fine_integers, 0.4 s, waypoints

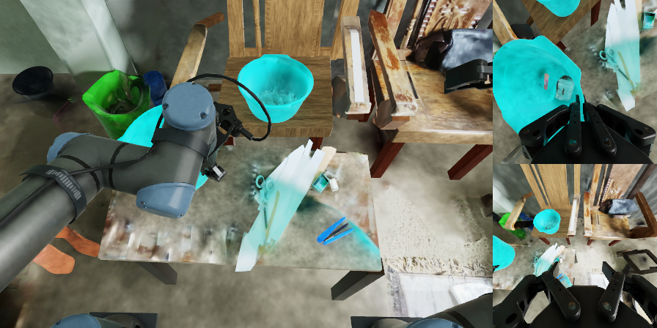R 379 -360 443, 50 2 -87, 1 -100 -1, 87. L 375 118 182, 20 9 -98, -61 -77 -20, 6. Camera 2 -11 847, 50 3 -86, 2 -100 -3
37903,-36031,44253,-30190,-47,-8108,8740,37487,11826,18171,-28098,9916,-2448,555

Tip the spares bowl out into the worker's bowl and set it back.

37904,-36030,44254,-30190,-48,-8108,8742,42423,9026,22155,-29424,8495,-3500,0
